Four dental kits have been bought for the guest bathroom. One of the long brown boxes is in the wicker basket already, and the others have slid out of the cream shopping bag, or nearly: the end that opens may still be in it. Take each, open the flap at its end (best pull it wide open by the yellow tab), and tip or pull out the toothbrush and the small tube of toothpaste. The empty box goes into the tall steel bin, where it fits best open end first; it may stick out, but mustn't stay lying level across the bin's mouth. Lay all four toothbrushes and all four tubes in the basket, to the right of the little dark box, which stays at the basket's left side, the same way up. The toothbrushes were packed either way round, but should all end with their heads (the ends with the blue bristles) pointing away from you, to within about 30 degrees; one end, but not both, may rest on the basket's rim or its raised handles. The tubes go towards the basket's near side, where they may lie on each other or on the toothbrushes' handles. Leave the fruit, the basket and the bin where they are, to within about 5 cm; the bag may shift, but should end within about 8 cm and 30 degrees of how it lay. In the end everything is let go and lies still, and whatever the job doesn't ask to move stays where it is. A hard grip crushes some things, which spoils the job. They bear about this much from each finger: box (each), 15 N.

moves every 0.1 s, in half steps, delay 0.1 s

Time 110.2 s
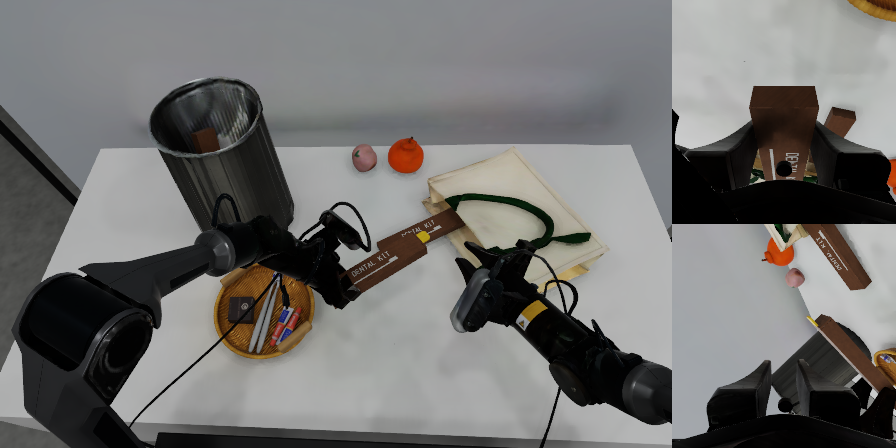C557 R538654334456533583463578450023 L493678329551586507452522585044

R425522514518464461500 L440448453481482485500
R458516504511480477500 L473460481491490488500
R482512501504490490500 L492470496498494492500
R494512498500496496500 L500478504502496494500
R498510498 L502480506502498496500
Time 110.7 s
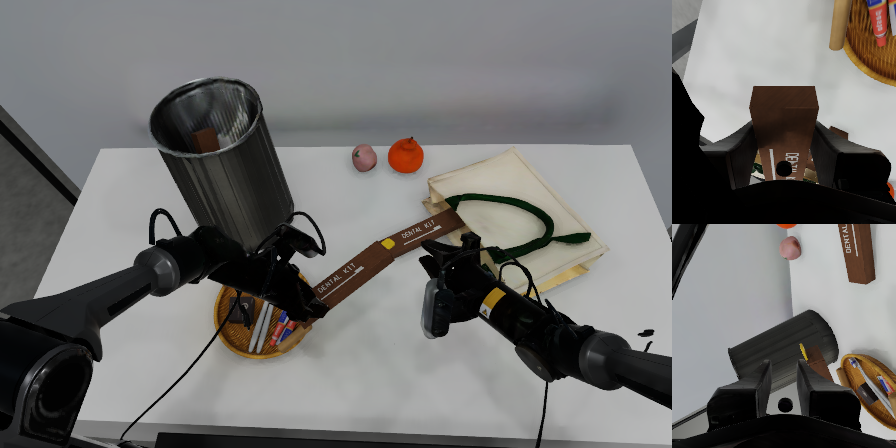C557 R525656336447535577489588453023 L482672321555584501446534577044

R498508500 L504480508
R498506500 L504480510504498496500
L502482510
L502486510
L502490508
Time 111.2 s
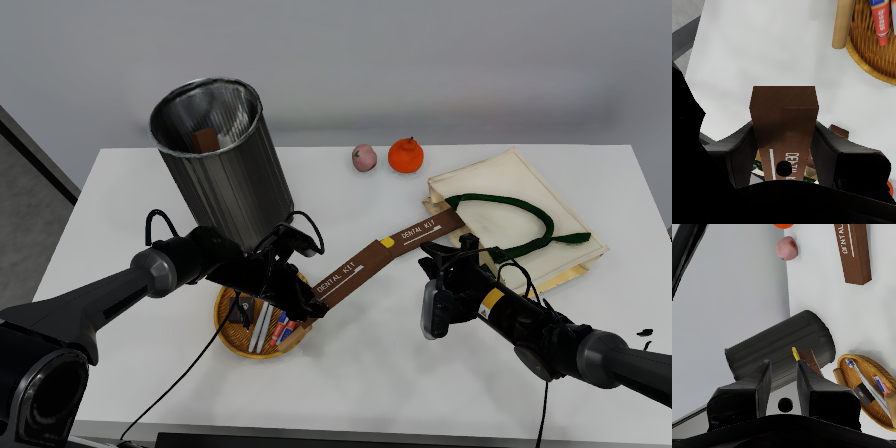C557 R525657336446535577490588453023 L482671321556583502446535576044

L502494506
L502496504
hold
hold
hold
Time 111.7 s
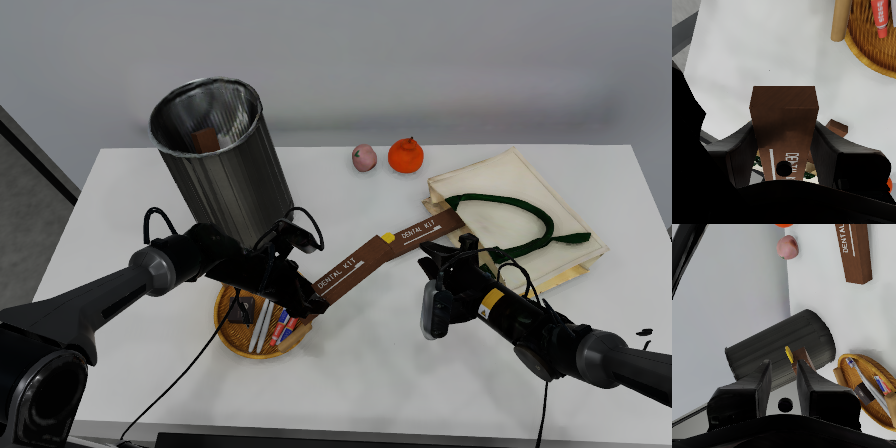C557 R525657336446535577490588453023 L482670322556582503446534577044

hold
R494502504506496490500
R490504508513492481500
R477508517526484461500
R469514524535480446500
R466516532534482450500
R468522538526488461500
